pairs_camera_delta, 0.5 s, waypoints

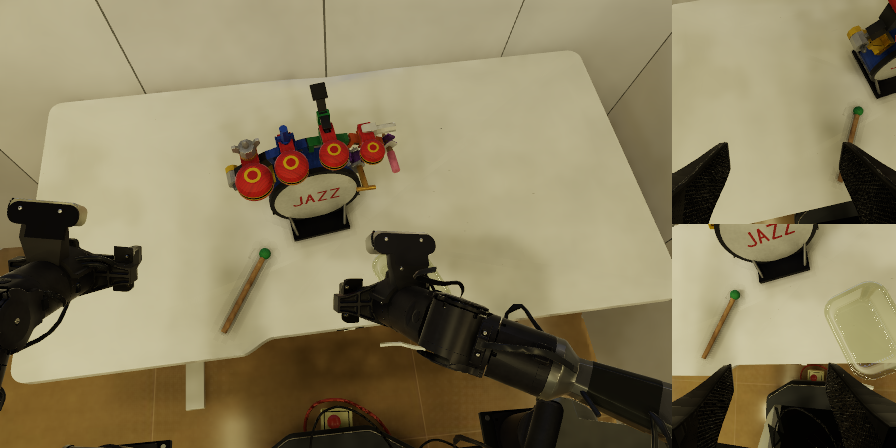R 48 92 681, -30 -5 95, 95 2 30, 69. L -308 38 653, 4 -21 98, 100 6 -3, 80. Camera 868, -1 -43 -90

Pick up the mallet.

R: position x=+98 y=-25 z=-65 rotation rx=+13.6 ry=-5.8 rz=-12.8 grip=+1 | L: position x=+0 y=+0 z=+0 grip=+1
